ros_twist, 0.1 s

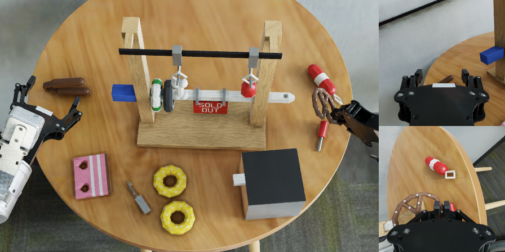R 584 -222 49, 59 48 -66, -34 -59 -73, 6. L 586 251 114, 95 -24 -20, -29 -89 -34, 70. Camera 150 3 877, 45 3 -89, 2 -100 -2

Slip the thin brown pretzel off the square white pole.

right_twist: {linear: {x: 0.065, y: 0.000, z: -0.010}, angular: {x: -1.47, y: -0.45, z: 0.52}}
right_gripper: {position: 0.000}
left_twist: {linear: {x: 0.000, y: 0.000, z: 0.000}, angular: {x: 0.00, y: 0.00, z: 0.00}}
left_gripper: {position: 0.070}
